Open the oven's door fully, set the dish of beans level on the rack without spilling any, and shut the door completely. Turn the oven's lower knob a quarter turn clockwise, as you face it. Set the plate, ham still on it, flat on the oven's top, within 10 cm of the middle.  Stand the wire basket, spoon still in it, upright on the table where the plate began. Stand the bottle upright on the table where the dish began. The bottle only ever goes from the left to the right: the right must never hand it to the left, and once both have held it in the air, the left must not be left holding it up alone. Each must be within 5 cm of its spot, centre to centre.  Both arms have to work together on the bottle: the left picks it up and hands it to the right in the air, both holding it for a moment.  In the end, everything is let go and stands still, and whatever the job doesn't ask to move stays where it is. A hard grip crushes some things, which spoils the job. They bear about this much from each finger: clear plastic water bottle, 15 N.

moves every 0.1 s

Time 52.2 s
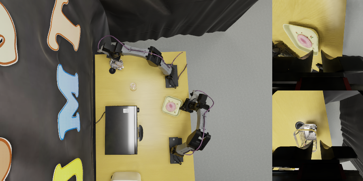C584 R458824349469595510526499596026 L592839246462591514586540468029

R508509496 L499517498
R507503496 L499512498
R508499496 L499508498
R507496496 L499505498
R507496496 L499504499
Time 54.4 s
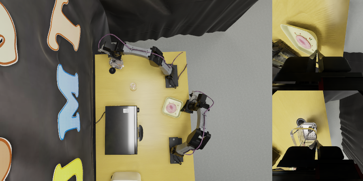C584 R461818348470595509525499597003 L591839243461592507585539466003

R496493501 L502477511507500499498
R496493501 L501477511507500499498
R496494501 L501477511507500499498
R496496501 L501480510507500500498
R498498500 L499487507505500500498
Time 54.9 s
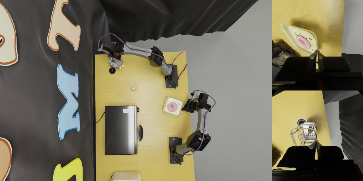C584 R460816348469594510525498597003 L592834245463592512586539468003

L498495502
R500502500 L497500500
R500502500 L498501500
R500502500 L498501500
R500502500
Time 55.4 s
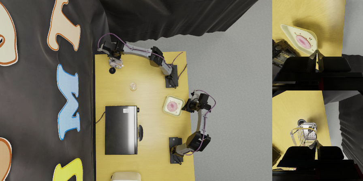C584 R460815348468594510525498597003 L592833246462592513586540469003

R500503500
R500503500
R500503499
R500503500
R500503500 L499501499
R500502500
R506502502500501499497 L496497494
R512501505500503499497 L493492490
R529500512500506499497 L484479476
R546497519500510500497 L476467465500501501498
R561487524501513502497 L467455455
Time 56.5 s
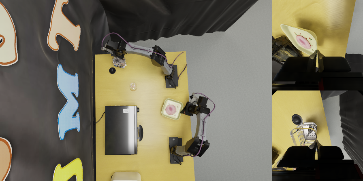C584 R470819352473596510531499595003 L586825238462591513586540470003

R567479524502514504497 L463450452
R570481510502511503497 L457450452499503502498
R570488498501508502497 L455452455499504502498
R569494480501503501497 L450455460498504502498
R568497468501500501497 L447456463498505502498
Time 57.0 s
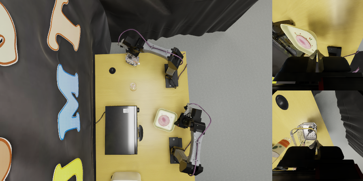C584 R498813352472595514542499591003 L567802218461591514587542473003

R559498459501494501497 L443458467497507503498
R551499455501490501497 L441457472498508502498
R538502448500482500497 L438461479499510502498
R529504445500477500497 L437466481498511501498
R519505438500470500497 L438477484497513500498
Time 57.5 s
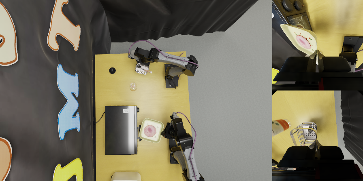C584 R514811332467594509522498598003 L539786203456589512586545476003

R516505432500465499497 L438485489497515500498
R517505428500460498497 L437493493498516499498
R520506428500459498497 L436497496499516499498
R527506432500459499497 L434502499499516498498
R532506436500459499497 L433504501499516498498
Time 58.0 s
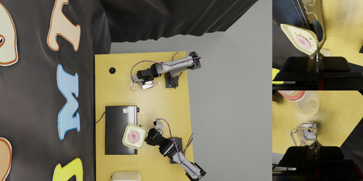C584 R520811300467594489463498593003 L511783193455589510584546472003

R538506441501460499497 L438505504501515498498
R541507444501459499497 L443505506502514499498
R546509447501460498497 L459508509503512499498
R549510449501460499497 L471511511504511500498
R553514449502460499497 L483514514505509499498
